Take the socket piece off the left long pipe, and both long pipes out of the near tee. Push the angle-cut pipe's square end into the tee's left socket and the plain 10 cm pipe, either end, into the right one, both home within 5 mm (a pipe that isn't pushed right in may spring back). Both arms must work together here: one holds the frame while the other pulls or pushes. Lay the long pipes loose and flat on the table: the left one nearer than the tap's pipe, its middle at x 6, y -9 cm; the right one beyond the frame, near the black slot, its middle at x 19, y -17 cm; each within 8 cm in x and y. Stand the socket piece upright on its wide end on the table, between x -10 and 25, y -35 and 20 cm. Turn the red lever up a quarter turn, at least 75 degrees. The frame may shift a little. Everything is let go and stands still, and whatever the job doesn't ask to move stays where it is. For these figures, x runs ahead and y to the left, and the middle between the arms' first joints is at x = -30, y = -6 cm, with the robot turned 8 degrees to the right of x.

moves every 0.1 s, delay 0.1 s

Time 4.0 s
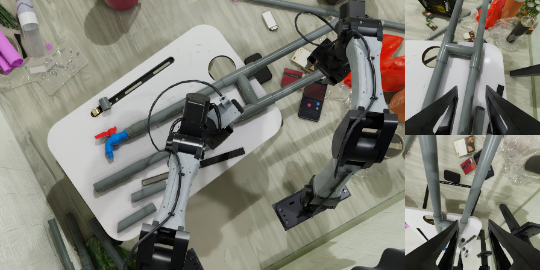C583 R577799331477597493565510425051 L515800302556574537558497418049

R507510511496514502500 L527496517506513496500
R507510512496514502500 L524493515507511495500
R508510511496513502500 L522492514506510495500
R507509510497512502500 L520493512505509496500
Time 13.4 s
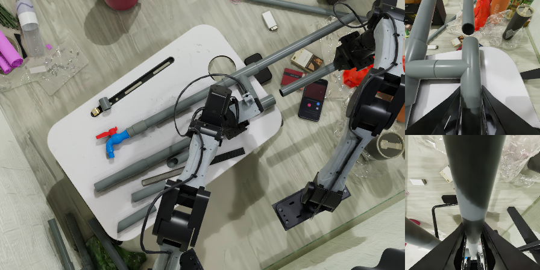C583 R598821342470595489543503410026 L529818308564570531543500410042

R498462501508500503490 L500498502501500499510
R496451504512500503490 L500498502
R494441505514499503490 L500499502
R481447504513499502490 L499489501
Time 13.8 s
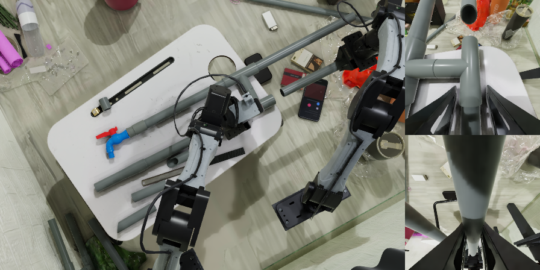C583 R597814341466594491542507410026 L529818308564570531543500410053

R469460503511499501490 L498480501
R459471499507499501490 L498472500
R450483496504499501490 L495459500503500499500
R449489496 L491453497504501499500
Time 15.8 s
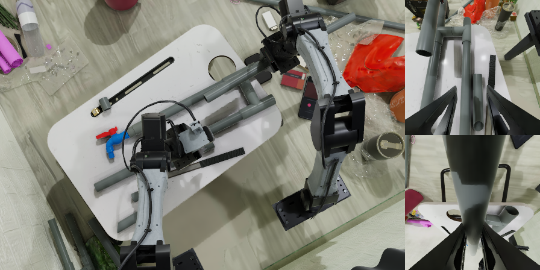C583 R541806338465594497548515414026 L495799285563571531544501410053

R460491493502502500490 L470509465499505501500
R466492495502502500490 L479508472500505501500
R466492498503503501490 L480508472501506501500
R464493501503503501490 L478509469500506501500
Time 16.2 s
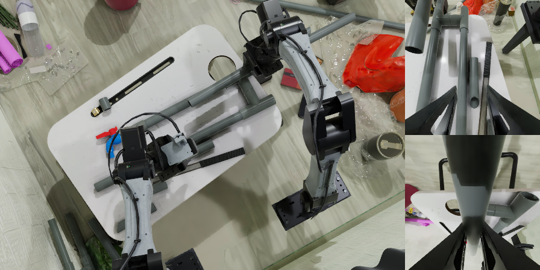C583 R530805336465594496549514414026 L485800278562572530544501410053

R458494499503502500490 L471509465499505501500
R464497499 L479508472500506501500
R465501498 L480507473501506501500
R464501499501503499490 L479508470500506500500
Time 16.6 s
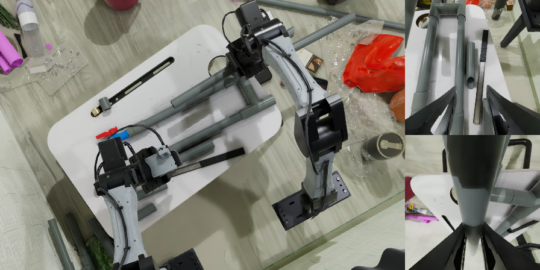C583 R518804335464593497550516415026 L474800270561573529543500410053

R459500499 L473508466500506500500
R466500499 L481508472501506500500
R465500499 L481508473501507501500
R463500500502503500490 L479509470500507500500
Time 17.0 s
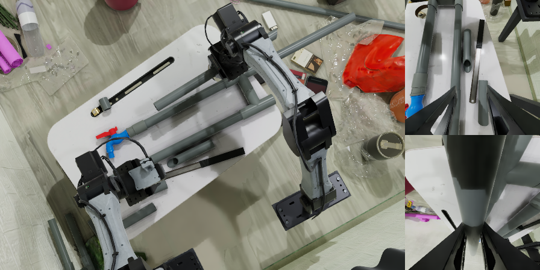C583 R507805334464593496550516415026 L465800262561574529542500409053

R457500499 L473509467500506501500
R466500498 L480510476500507501500
R466501498501502499490 L485510481500507502500
R464502498 L486509483499507502500
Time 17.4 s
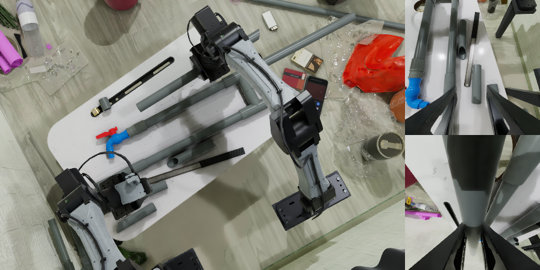C583 R495805333464593497550517415026 L457800254562573529542500409053

R458503496 L483508483499505502500
R469503494 L487508487498505501500
R477513495 L494507492498505501500
R484521499501502498490 L499507495498505501500
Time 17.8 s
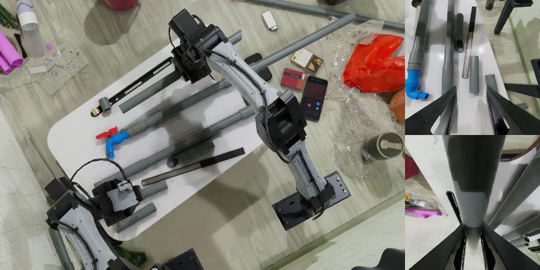C583 R483807332464593496551516416026 L452801250562573528539502408053

R485526500501502498490 L500506495498503500500
R486524499 L500506496497503500500
R489519497 L501506496497502500500
R493515498 L501505496497502500500
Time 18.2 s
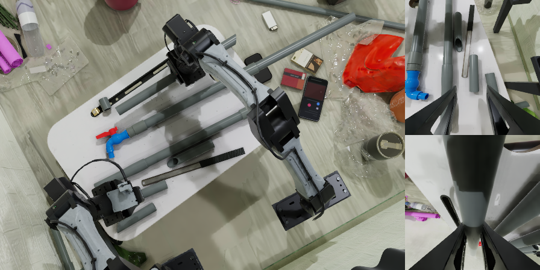C583 R480814332464593496551516415026 L452802250562574527538502407053

R498516497 L501503497
R500518495500502497490 L501502498
R501519494500502497490
R500515495
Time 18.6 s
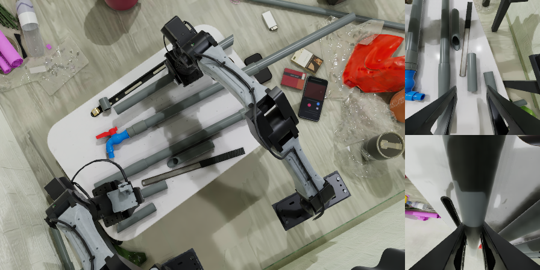C583 R479816333463593498550518415026 L452803249562574524537500407053

R501515494499501497490
R500514495
R500516495
R500514494
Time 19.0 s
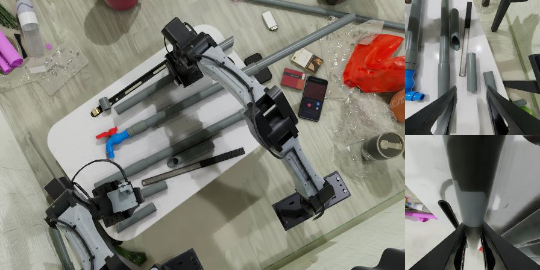C583 R479819333463593498550518415026 L452803249562574524536500407053

R500512494
R500510494
R500509495
R500509495
R500509494
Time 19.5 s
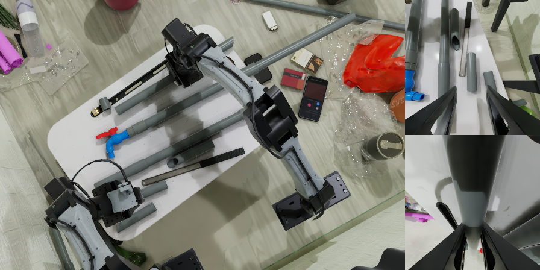C583 R479820333464593498550518415026 L452803249562574524536500407053

R500508494
R500506495
R500504495
R500504495
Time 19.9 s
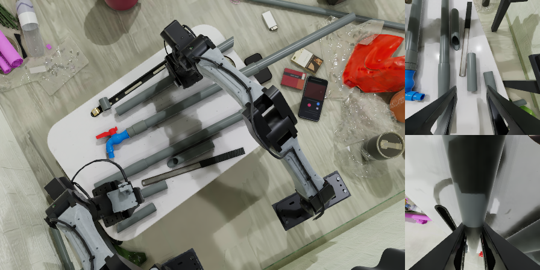C583 R479821333465594500550518415026 L452803249562574524536500407053

R500501498499500500507 L506510502500499499494
R500497500 L510520503500499499494
R500497500 L512519501
R499497501500500500516 L516521496497499496500
R499497502501500500516 L514521496499499497500
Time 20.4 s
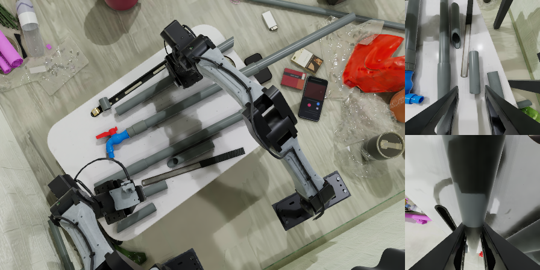C583 R479821333465594500550518415032 L453807250561575525536501407047

R499497501500500500509 L513522496498499497500
L513519495498499496500
R499498500 L512516496498498496500
R499498501 L511512496498498496500
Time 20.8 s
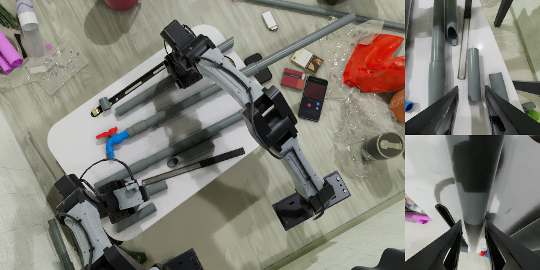C583 R479820333465594499550518415041 L454812250560576525536502407047

R498498502 L511511496499499496500
R498498502 L510511496499499496500
R498498502 L510512496499499496500
R499498501 L510512496499499497500
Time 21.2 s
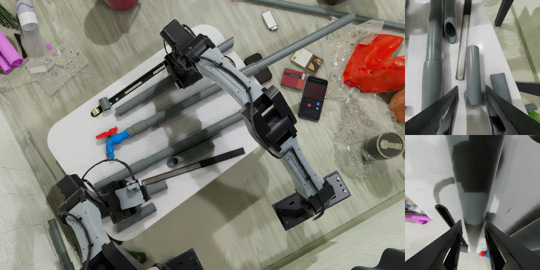C583 R479820333465594499550518415041 L454815250561576525537501407047

R499498501 L510511496499499497500
R500498500 L510508495499499496500
L510506495499499496500
L509504496499500497500
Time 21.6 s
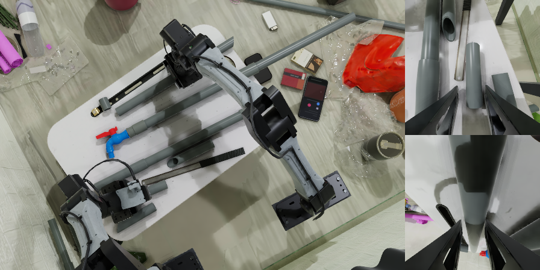C583 R479820334465594499550518415041 L454817251561576525537501407047

L509504496499500497500
L508504496500499497500
L508504497
L507502497
L505500499
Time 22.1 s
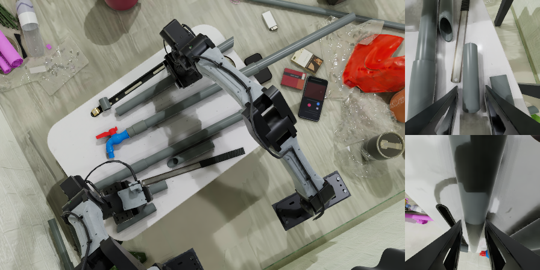C583 R479820334465594499550518415041 L456818250562575524537500407047

L502500500
hold
hold
hold
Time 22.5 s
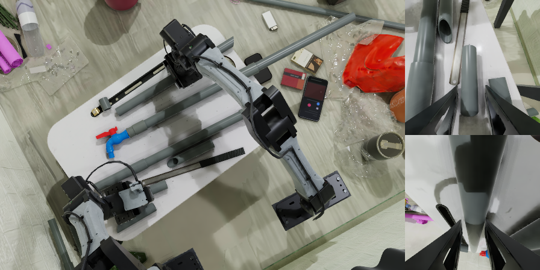C583 R479820334465594499550518415041 L457818250563574525537499407047

L500500499500500500460
L500500500500500500460
L500500500500500500476
L499500500500500500476
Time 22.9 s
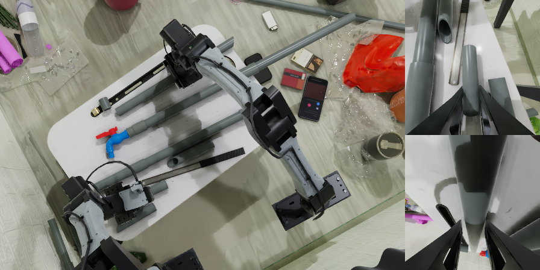C583 R479820334465594499550518415041 L457818249563574525538499407026

L499500500500500500476
R500487500 L499487500
R500474500 L499474500
R501453501 L502455507
R499435506505500504500 L502441518505500505490
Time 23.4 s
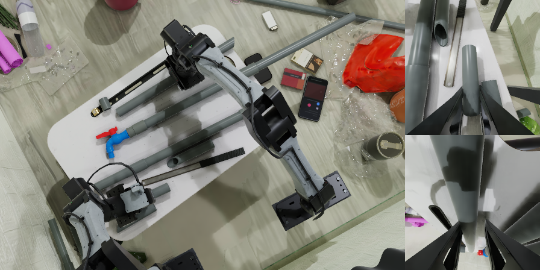C583 R481819331469595495550512414041 L459815247565572522537494407026

R509443504505500505521 L511453528505500505490
R517456504505501507521 L520471533504498503490
R528472499502501505510 L526485533501496500490
R524486502501501503500 L517488525500495500490
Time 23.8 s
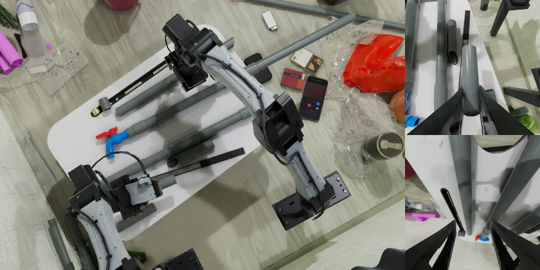C583 R486804328467594496550513414061 L466803256563574522534499406026

R526493502500501502500 L518488525500494500490
R527495499 L521488531502495501490
R533494496500500503500 L527488535502495500490
R525490501501500504500 L519488527501495499490
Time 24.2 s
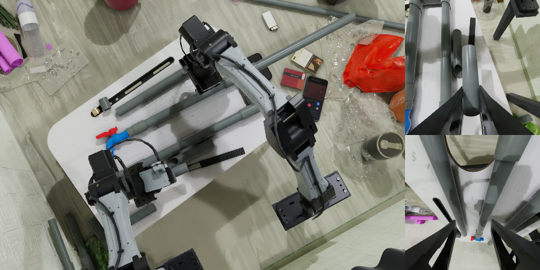C583 R494806326469595493549510413061 L473804262562575523535499406026

R525491501501500504500 L519488528501494499490
R527494499501500504500 L522489532502495500490
R533495496500501503500 L528490536501496500490
R525493500502500504500 L519493527499495500490
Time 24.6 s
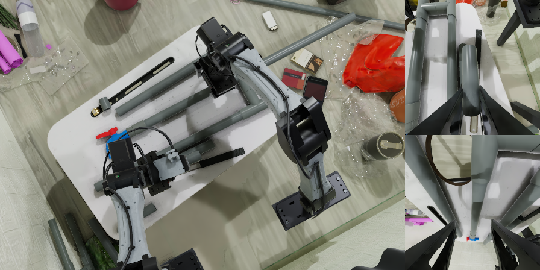C583 R504806323468594491547507412061 L481802270562574525537501407026

R524493501502500504500 L518495527499495500490
R527494498501500504500 L520495531500495501490
R533496496500500503500 L525494537500495502490
R524494500501500503500 L517495528500495502490
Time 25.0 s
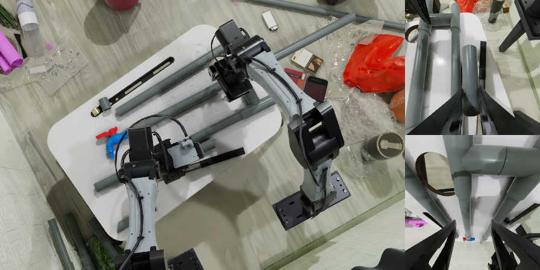C583 R513806320468594489546505411061 L490802277563573526538500407026

R524495500502500503500 L517495529500495502490
R528496496501500503500 L519495532500495502490
R535497495500500503500 L526494539501495502490
R525496499501500503500 L518494530501495502490
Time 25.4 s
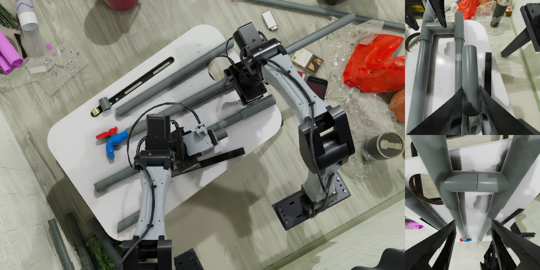C583 R524806318467594488544504410061 L500803286563573526539498408026

R527497498501499503500 L518495530501495502490
R532498493500499502500 L521494533502495503490
R536498493499500502500 L524494535502496503490
R534497494 L525495532502496502490
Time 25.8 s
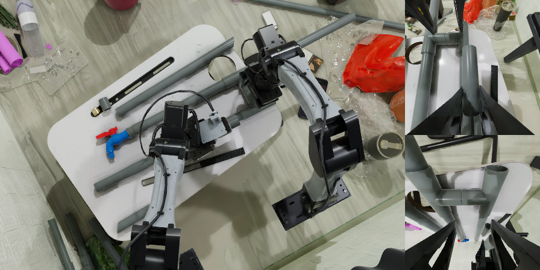C583 R532807316467593486543502410061 L507803292563573526541498409026

R532498494500499502500 L524495531502496502490
R521497496 L525495529502496502490
R510497500502499502500 L526495529503496502490
R503496502502498502500 L516494523503496502490
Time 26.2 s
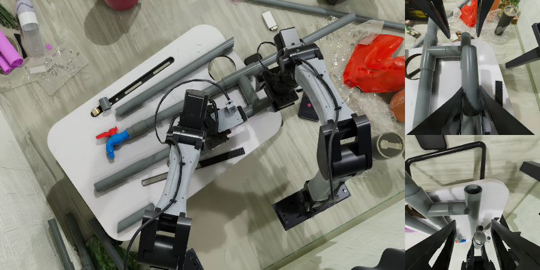C583 R541807313466593484542500409061 L517803299563574526541497409026

R502496502502499502500 L514495521503497502490
R502496503502500502500 L513494521503497502490
R502496503 L516494521503497502490
R502497503 L512495518503497502490
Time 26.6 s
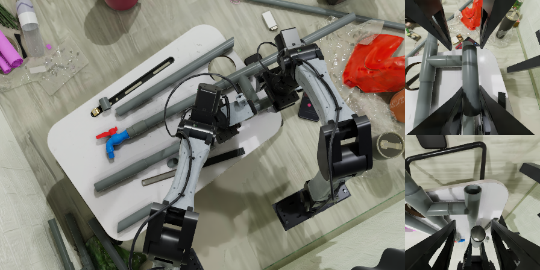C583 R542807313466593484543501410061 L524803303562574526542497409026

R501498502 L509494517503497502490
L507494517503497502490
L507494517504498502490
L507495516504498502490
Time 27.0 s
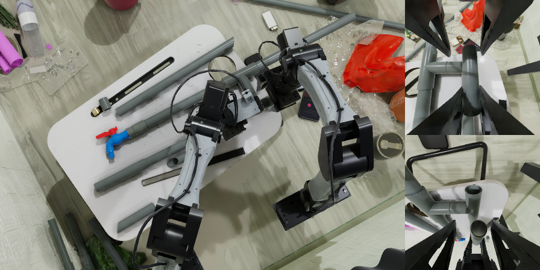C583 R542806313465592485543502410061 L526803305562574527543497410026

L507495516503498502490
L507494516503498502490
L506494515504498502490
L503494512503498502490
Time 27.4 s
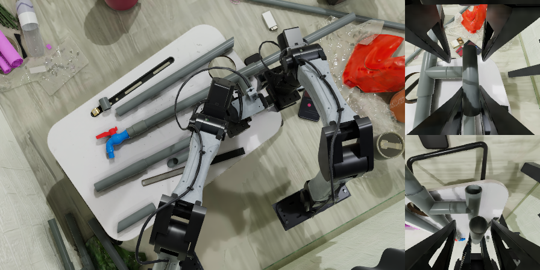C583 R542806313465592485543502410061 L529803306562573527543497410026

L501495511503498502490
L500495512503498502490
L500495511503498503490
L500495511503498502490
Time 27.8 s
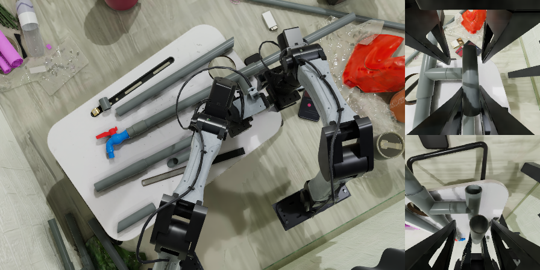C583 R542806313465592485543502410061 L530804307562573527543497410026

L500495510503499502490
L499496508502499502490
L499498505
L499500502
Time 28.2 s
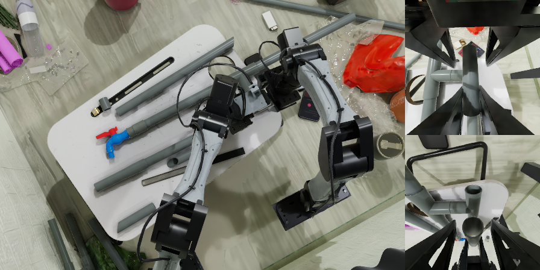C583 R542806313465592485543502410061 L530802309561574530544500410026

hold
hold
hold
hold
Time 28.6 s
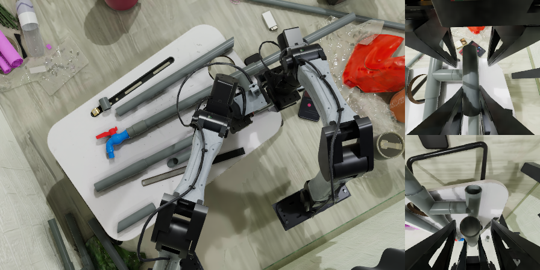C583 R542806313465592485543502410061 L530802309560574530544500410026

hold
R500500500500500500460 L501499500500500500506
R500500500500500500460
R500500500500500500460
R500500500500500500475
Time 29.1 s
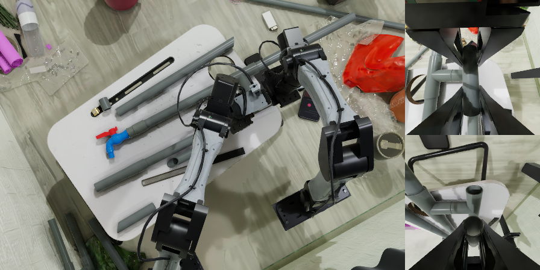C583 R542806314465592486543502410026 L530802309560574530544500410026

R500500500500500500476
R500500500500500500476
R500500500500500500476
L499500501501500500526
L499500500501500500526
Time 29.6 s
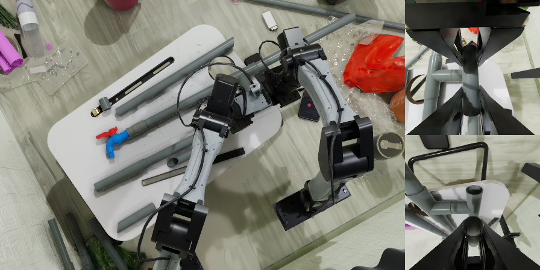C583 R542806314465592486543502410025 L530802309560574530544500410037

L499500500501500500513
hold
hold
hold
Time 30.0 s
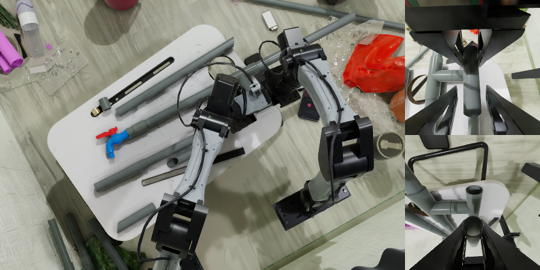C583 R542806314465592486543502410025 L530802310560574530544501410051

R510500504 L499501498
R520501509 L499501498
R531501515 L499501498
R535501520 L499501498
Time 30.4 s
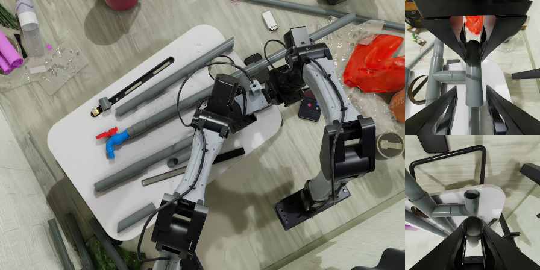C583 R546806314464592486541502409025 L530802310560574530544501410051

R533502523501497499490 L499502498
R535504523503496494490 L499507498500500497500
R537504524505495490490 L499511498502500495500
R532503520505496489490 L500511496501500494500
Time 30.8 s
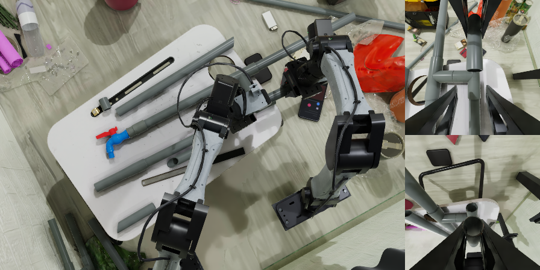C583 R557805320464593488539503408025 L530804310561573532544503410051

R534504520506496486490 L500513494501501492500
R534505520506497484490 L500512496502501491500
R532504520506498484490 L498512495500500491500
R524509518508498482490 L498513495500500490500
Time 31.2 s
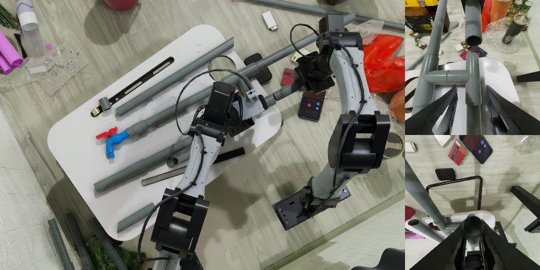C583 R567805324476597493541504409025 L530810309565568535543505410051

R516513514508498481490 L499514496501501489500
R510512506505499484490 L499513494499501491500
R504511499504500484490 L499515494497501493500
R502508502506500485490 L499517495496501495500
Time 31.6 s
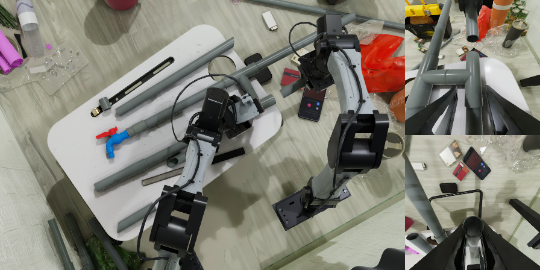C583 R572808328490600500543505410025 L530812309570560539544506410051

R501507501506501486490 L499518495495500496500
R500506500504501489490 L498515495495500498500
R499505499503502492490 L498511496495500498500
R497504500502501494490 L498508498496500498500
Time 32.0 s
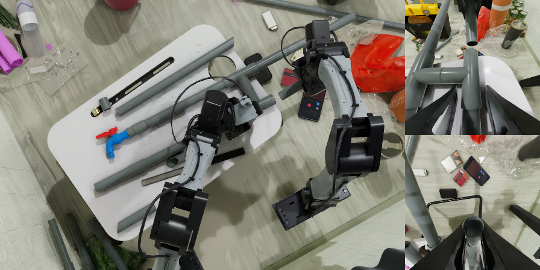C583 R571811327500600505545504411025 L530815308571559538544505410051

R496504500502501495490 L498508498496500498500
R496503501502501496490 L498508498496500498500
R498501502502501497490 L498508498496500498500
R499499503502501497490 L498506498497500498500
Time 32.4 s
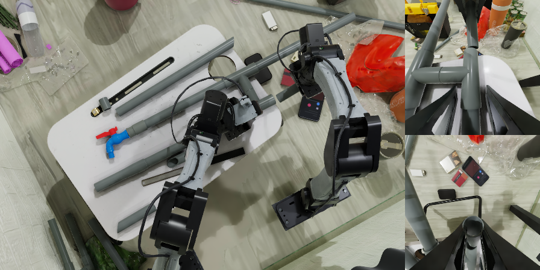C583 R570813326503600505544503410025 L530816308572559537544504410051

R499499504502500497490 L499503499
R499499504502500497490
R499499504502500497490
R500499503502500498490
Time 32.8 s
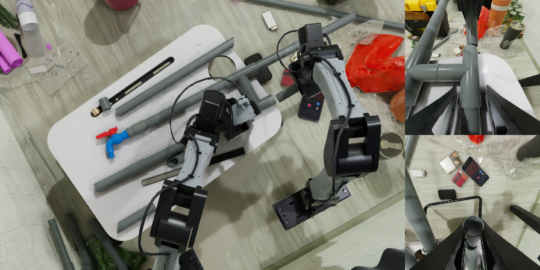C583 R570813326504600505544503410025 L530817308573558536544501410051

R501499502
hold
hold
hold
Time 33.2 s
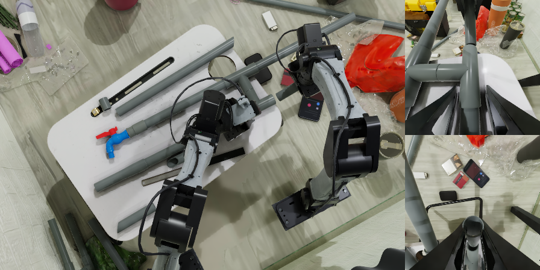C583 R570812327505600507544504410025 L530817308573558536544501410051

L500500500500500501460
L500500500500500501460
L500500500500500500469
L500500500500500500469
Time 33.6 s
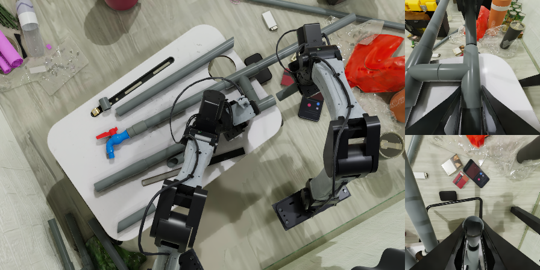C583 R570812327505600507544504410025 L530817308573558536544501410033

L500500500500500501469
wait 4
R492500497
R485501494
R483501493499500501490
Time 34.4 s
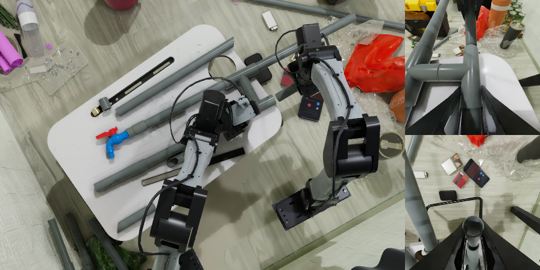C583 R568812326505600507545504411025 L530817308573558536544501410033

R486501493
R491499495
R492498495
R492496495498501504490
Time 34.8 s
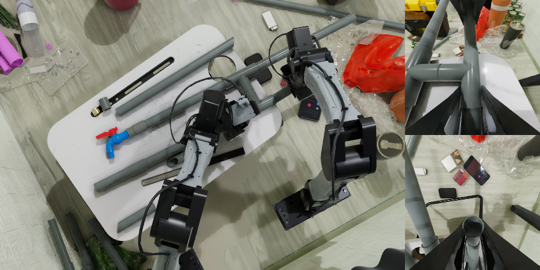C583 R565812325507600507545503411025 L530817308573558536544501410033

R492494496497501507490 L501499501
R492496497495501512490 L501498501
R491498497492500517490 L501498501501500500490
R489501497490500521490 L500498501
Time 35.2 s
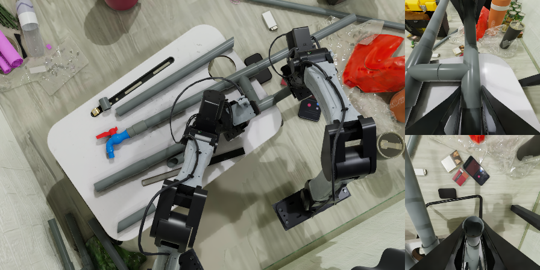C583 R566812324504600505543503410025 L530817308573558535543500410033

R487505500490498524490 L500499502
R486509500489497526490 L500499502
R485511500488497528490 L500498502
R481514499488496530490 L501498502501500499490
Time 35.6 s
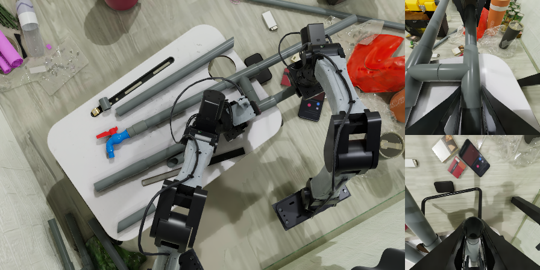C583 R566815324487599496541501409025 L530817308573558535543500410033

R478517497487497532490 L502497502
R472516494489497528490 L502497502
R468514491492497523490 L502497502
R466511489494497518490 L503496502
